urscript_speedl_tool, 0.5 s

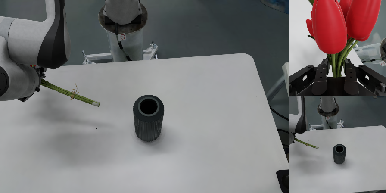R -340 681 421, -14 84 52, 48 -40 78, 27. Camera 873, 0 88 47, 100 0 0

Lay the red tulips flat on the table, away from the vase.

speedl(in_tool([0.029, -0.069, 0.111, -0.32, -0.20, 0.17]), a=5)
rq_move(254)
